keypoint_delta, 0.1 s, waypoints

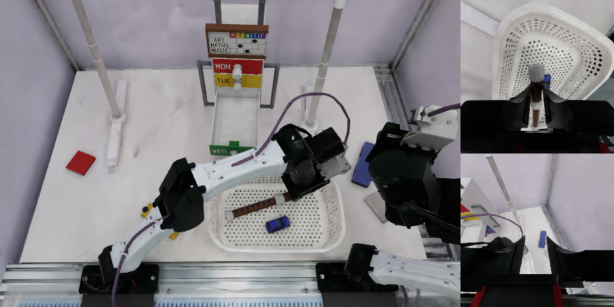R 303 552 359, 27 13 95, 96 0 -27, 48. L 158 840 374, 30 95 9, 35 -3 -94, 23. Camera 944, -2 86 51, 100 2 0

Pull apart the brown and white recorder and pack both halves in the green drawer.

R500501500496499501504499499 L461433452490497559492496508
